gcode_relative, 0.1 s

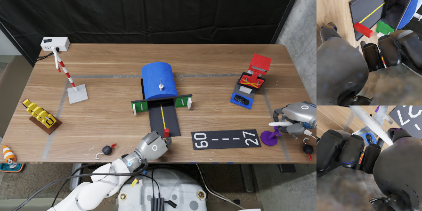R 379 -433 152, 12 -12 -98, -99 -2 -12, 12, tips -75 -152 220, -74 -172 221, -38 -138 130, -17 -140 127, 0 -150 119. L 346 26 53, 60 1 -80, 58 -69 42, 63, tips -64 135 221, -64 211 221, -22 148 125, -2 150 121, 15 159 110. Camera 22 35 869, 53 -1 -85, -2 -100 0

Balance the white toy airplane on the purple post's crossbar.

T1 G91 G1 X0.1 Y-0.6 Z-11.3 A-0.2 B0.1 C-0.1 S0.0
T2 G91 G1 X0.0 Y0.0 Z0.0 A0.0 B0.0 C0.0 S65.8
